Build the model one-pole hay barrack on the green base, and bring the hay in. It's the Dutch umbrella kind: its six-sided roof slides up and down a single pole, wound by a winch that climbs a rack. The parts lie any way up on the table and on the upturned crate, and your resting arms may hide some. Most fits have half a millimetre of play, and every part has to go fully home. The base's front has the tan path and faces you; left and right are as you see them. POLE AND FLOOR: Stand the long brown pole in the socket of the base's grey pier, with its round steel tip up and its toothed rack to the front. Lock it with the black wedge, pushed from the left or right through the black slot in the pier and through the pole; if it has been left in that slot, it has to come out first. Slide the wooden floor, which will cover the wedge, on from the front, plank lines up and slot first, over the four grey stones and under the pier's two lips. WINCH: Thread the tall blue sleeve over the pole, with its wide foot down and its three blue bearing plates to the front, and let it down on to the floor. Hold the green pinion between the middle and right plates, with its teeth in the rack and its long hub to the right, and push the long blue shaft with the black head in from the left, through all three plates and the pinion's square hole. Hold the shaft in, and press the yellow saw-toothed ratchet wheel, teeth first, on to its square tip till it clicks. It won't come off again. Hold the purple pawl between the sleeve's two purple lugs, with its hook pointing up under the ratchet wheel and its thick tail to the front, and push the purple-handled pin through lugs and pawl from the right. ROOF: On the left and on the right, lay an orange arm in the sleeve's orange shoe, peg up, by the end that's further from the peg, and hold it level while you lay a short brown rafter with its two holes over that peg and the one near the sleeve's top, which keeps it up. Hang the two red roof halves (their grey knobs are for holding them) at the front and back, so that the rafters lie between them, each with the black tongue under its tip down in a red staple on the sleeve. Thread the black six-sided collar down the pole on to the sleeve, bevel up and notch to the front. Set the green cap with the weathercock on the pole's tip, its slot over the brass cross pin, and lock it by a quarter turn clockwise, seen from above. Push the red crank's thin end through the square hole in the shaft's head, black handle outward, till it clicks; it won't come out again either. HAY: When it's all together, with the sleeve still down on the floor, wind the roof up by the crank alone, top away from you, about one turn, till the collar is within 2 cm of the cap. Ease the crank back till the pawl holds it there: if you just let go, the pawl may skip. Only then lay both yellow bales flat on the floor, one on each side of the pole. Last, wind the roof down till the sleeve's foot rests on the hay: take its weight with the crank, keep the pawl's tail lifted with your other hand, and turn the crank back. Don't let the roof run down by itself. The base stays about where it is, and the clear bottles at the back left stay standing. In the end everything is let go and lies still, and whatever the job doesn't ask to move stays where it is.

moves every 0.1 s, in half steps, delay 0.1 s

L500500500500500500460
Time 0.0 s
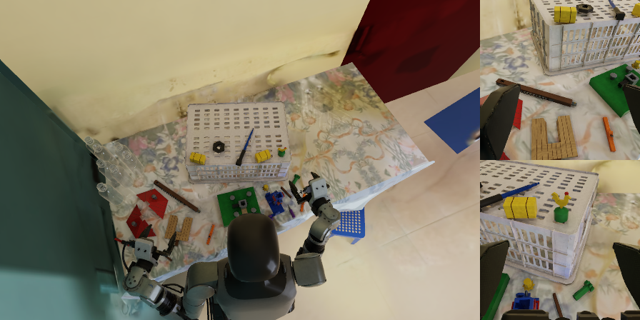C564 R553729345463529588592504538082e557742277 L437732300529527592596495472082e458740238

L500500500500500500460
L500500500500500500465
L500500500500500500484
L500500500500500500495
hold
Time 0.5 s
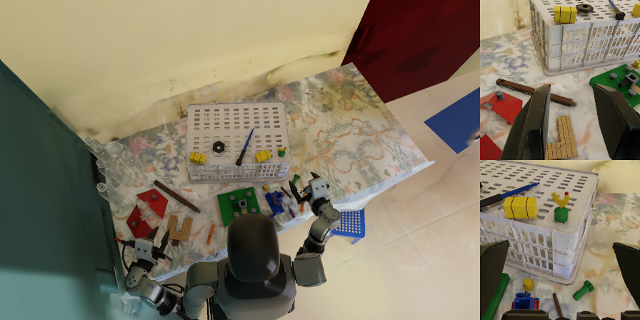C564 R553729345463529588592504538082e557742277 L437732300529527592596495472033e458740238

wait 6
L501502503e499500502
L503504509501504498500e498502506
L508510521501508496500e494504513
L511516533502512494500e492506520
L518522543500516494500e490508526
L526528552498520493500e488508532
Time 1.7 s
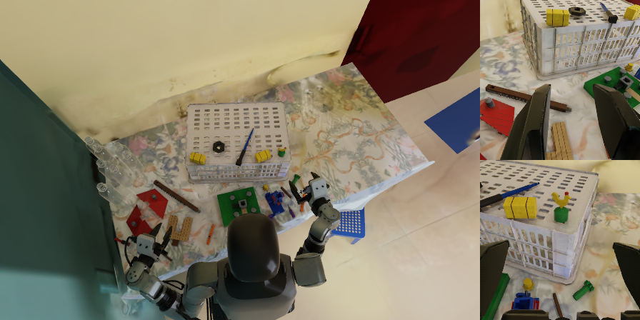C564 R553729345463529588592504538082e557742277 L440734305537524590593492464033e457741242

L536534559498524493500e486510538
L546538567495528494500e487508542
L558542570494532498500e486508546
L570546570493536502500e485506550
L580550567490540505500e488504553
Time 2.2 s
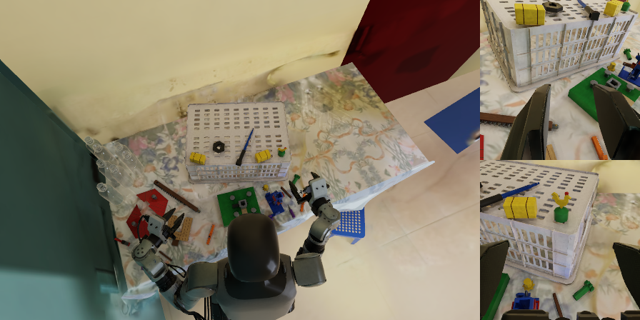C564 R553729345463529588592504538082e557742277 L451741319556524579583487446033e454743251

L587554563489542509500e487502555
L592556556489542515500e487498555
L593560545488544519500e490496553
L592560535488544524500e490494553
L587564525489544528500e492492552
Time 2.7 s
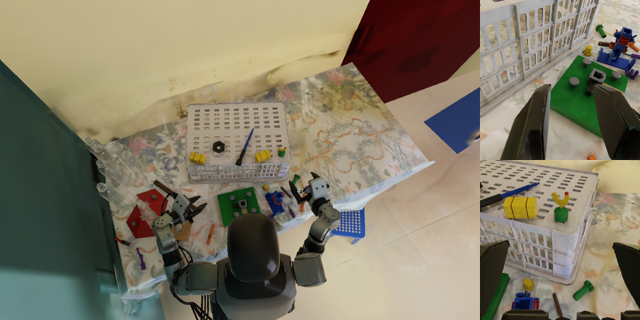C564 R553729345463529588592504538082e557742277 L470753331575536555562489422033e452743262

L579564516491542531500e493490548
L569562509494540534500e494488546
L556562501494538534500e495488542
L545558497496536534500e496488539
L532552497498532533500e498488535
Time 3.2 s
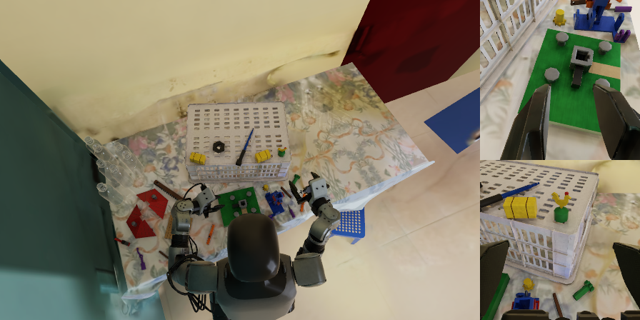C564 R553729345463529588592504538082e557742277 L485767332577557528538494408033e450741272

L520544496499528529500e497488530
L511534497501522525500e497490524
L506524500502516520500e498492518
L503512503502510513500e498494512
L500502506504504508500e500496508
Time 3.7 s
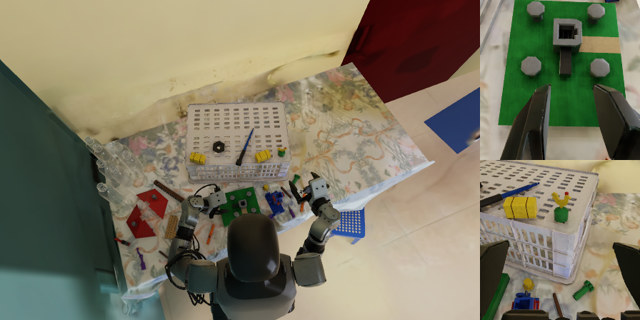C564 R553729345463529588592504538082e557742277 L488775330570570515523497403033e450739276

L499494510
L498492512
L499492510
L499490510
L499490510
L499490510
L499490510
L499490510
L499490510
L499492510
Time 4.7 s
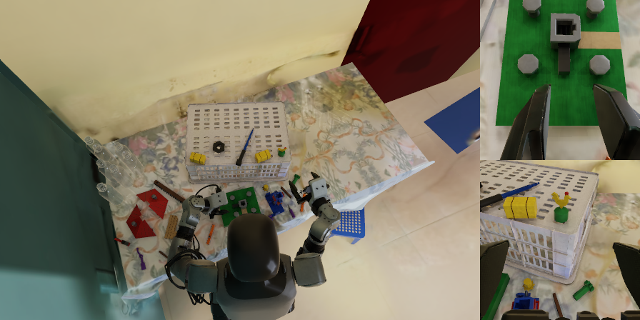C564 R553729345463529588592504538082e557742277 L488775330569571515523498403033e450739277

L500494508
L499496504
L499496504
L499496504
L499498504
L499498504
L499498504
L499498504
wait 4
L507508504e507502504
L528530511498500499500e523508513
L546550512e536512519
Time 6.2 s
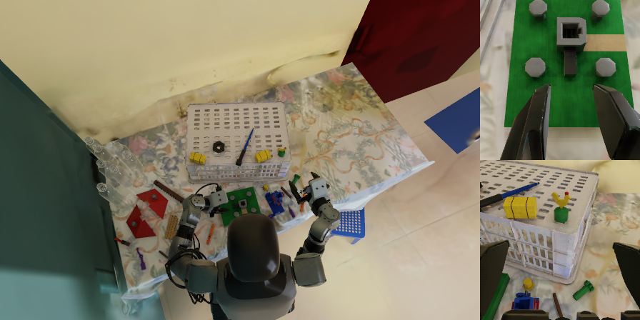C564 R553729345463529588592504538082e557742277 L489776332569570517524500403033e451739278

L545552503e535510517
L524534497e517506507
L509514497
L505504497
L506502495
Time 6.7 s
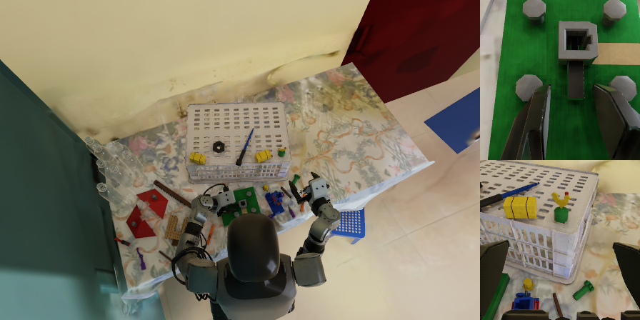C564 R553729345463529588592504538082e557742277 L494782333569571516524499403033e455740280

L506502495
L506502495
L506500495
L506500495
L506500495
L506500495
L506500495
L503502497
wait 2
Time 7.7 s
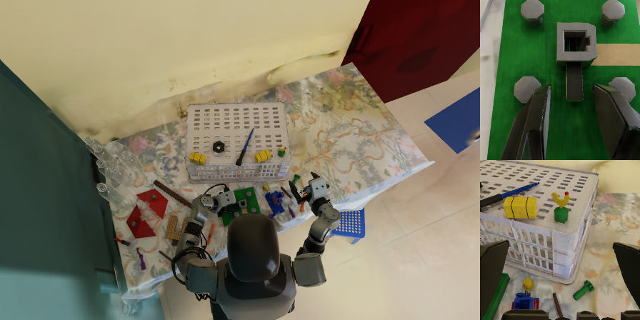C564 R553729345463529588592504538082e557742277 L495782333569571516523499403033e455740280

L501502498498500499467
L501502498498500499467
L501500498498500499482
L500500500500500500490
L502500501500500500490
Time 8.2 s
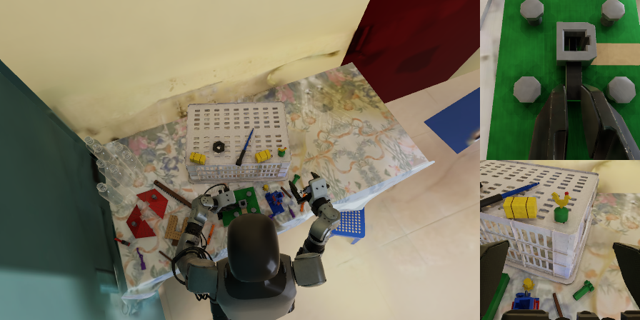C564 R553729345463529588592504538082e557742277 L495782333569571515523499403011e455740280

L500500500500500500490
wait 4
L494500498
L488502498
L480502496
L478502495
L480502496
L476502495
L473502494
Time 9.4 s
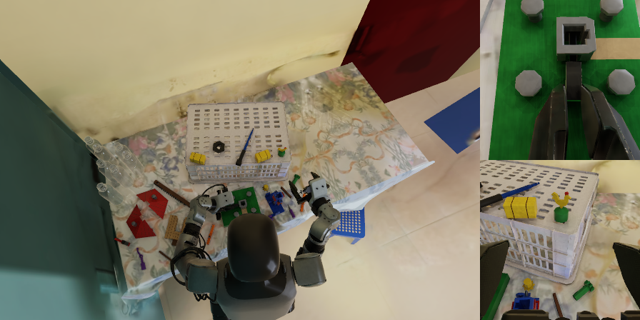C564 R553729345463529588592504538082e557742277 L493782333569570516522500402011e454740280

L471502493
L473502494
L485500495
L487500496
L487500496
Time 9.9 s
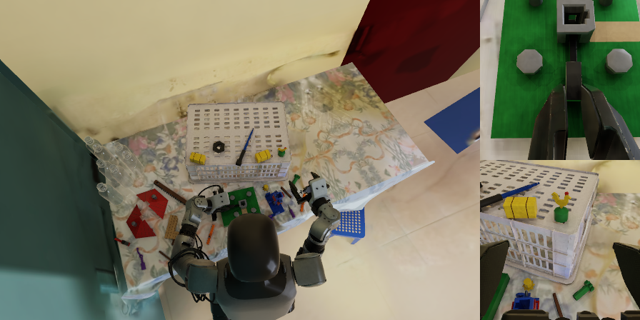C564 R553729345463529588592504538082e557742277 L489782332568571515522499403011e452739279

L487500496
L489500496
L487500496
L487500496
L489500496
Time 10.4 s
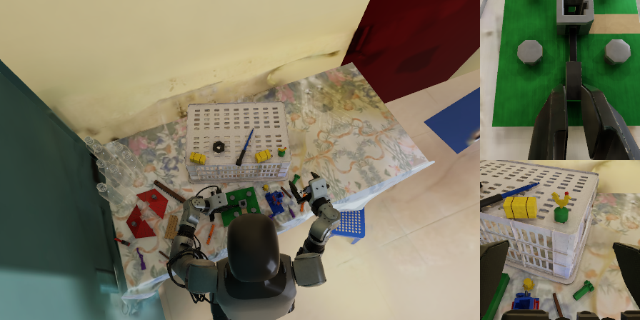C564 R553729345463529588592504538082e557742277 L487782331568571515522500402011e451739278

L488502498
L488502498
L486504498
L487502496
L490502497
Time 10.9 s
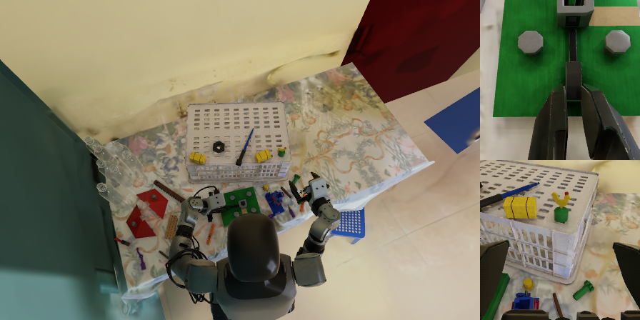C564 R553729345463529588592504538082e557742277 L485783331568571515522499402011e450739278

L494500498
hold
hold
hold
hold
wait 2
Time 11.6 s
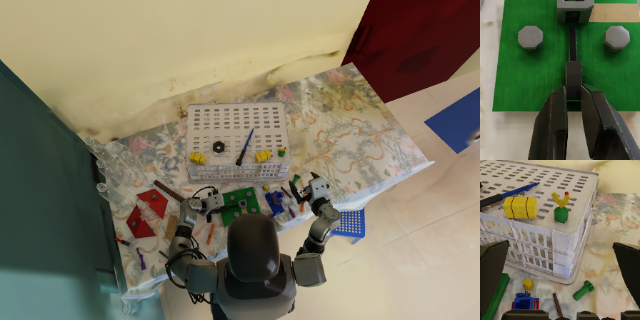C564 R553729345463529588592504538082e557742277 L484783330569571515523499403011e450739277

hold
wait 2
L500500500500500500519
L500500500500500500519
L500500500500500500514
hold
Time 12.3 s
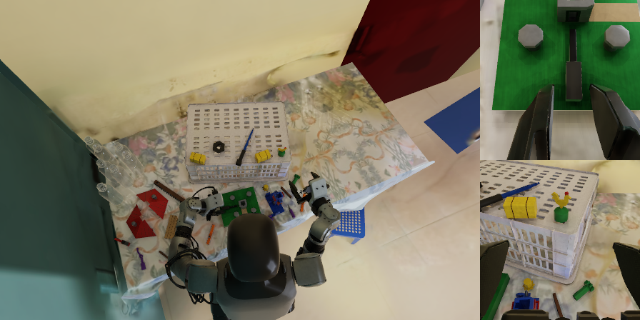C564 R553729345463529588592504538082e557742277 L484783330569571516523499403029e450739277

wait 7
R498506499497498501500e501500498
R490524497490492505500e504500493
R481552494477484512500e509500486
R469576486468476522500e514500481
R460594473459472531500e517500474
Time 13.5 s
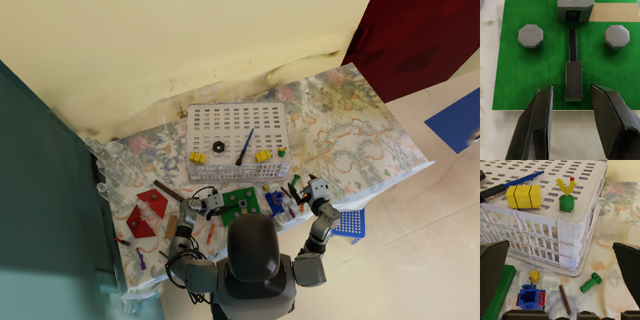C564 R551737343455537582589514543082e558742274 L484783330569571516523499403029e450739277

R456600459454472540500e518500470
R458598447450474547500e520498469
R463590438449478557500e523496467
R468576434451486564500e523494465
R477560432454496567500e522492463
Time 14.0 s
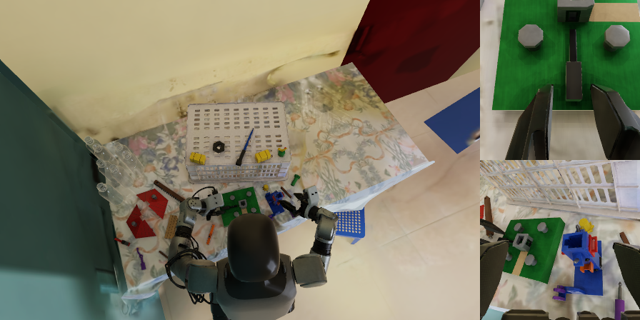C564 R543760331428542555568561542082e562742267 L484783330569571516523499403029e450739277

R488544438458504567500e519492464
R501530448462512562500e518490468
R509518457468518555500e517490474
R514510467475520547500e514490475
R517506478482518536500e510492480
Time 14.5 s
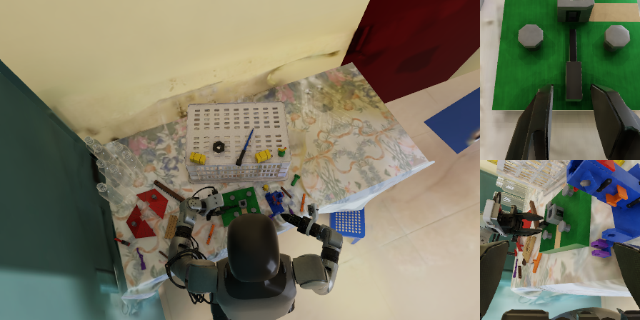C564 R542768319418524552536592514082e566740260 L484783330569571516523499403029e450739277

R514500488488514524500e507494490
R510496495496508513500e504498493
R507496498498504506500
R506496500
R504494501
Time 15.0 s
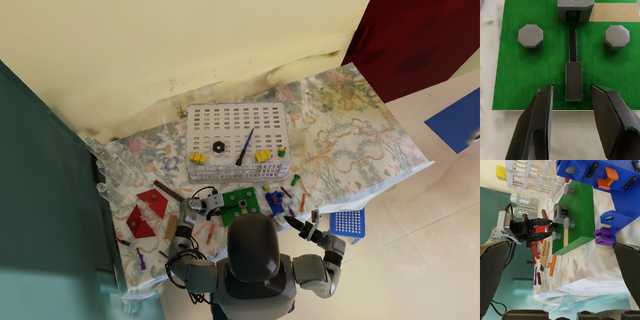C564 R544769317419519555528596508082e567739259 L484783330569571516523499403029e450739277

R504494501
R506494502
R506494502
R504494501
R506494502
R506494502
R504494501
R504494501
R504494501
R506494502
R506494502 L496490499
R504496501 L492478498
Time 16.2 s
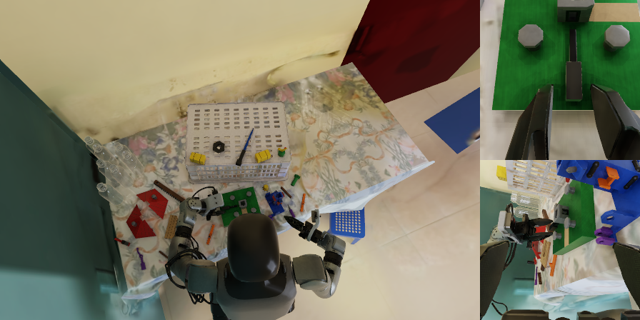C564 R544769317419519555528596508082e567739259 L484783330569571515523499403029e450738277

R504496501 L494472500
R504496501 L491470503504500501500
R504496501 L484472503503502503500
R504496501 L480470504505502506500
R504496501 L480472504505502506500
